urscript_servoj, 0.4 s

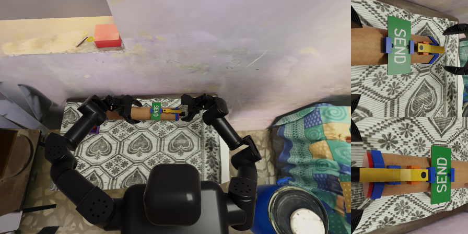R joints -40 -26 39 -90 12 38 77, 509 -59 66, 4 60 -80, 100 -6 1, 94. L joints -76 54 -92 -78 39 2 -62, 494 175 95, -6 -69 -72, -100 8 1, 94. Camera 72 -13 1153, 35 -1 -94, -4 -100 -1
servoj([-0.7031, -0.4573, 0.6878, -1.5735, 0.2036, 0.6607, 1.3399]) # right
rq_move(0) # right
servoj([-1.3302, 0.9374, -1.5989, -1.3651, 0.6860, 0.0408, -1.0835]) # left
rq_move(0) # left

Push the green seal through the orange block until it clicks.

servoj([-0.6785, -0.4571, 0.6477, -1.5611, 0.1685, 0.6222, 1.3332]) # right
servoj([-1.3112, 1.1023, -1.5705, -1.8724, 0.6279, 0.2972, -0.9360]) # left
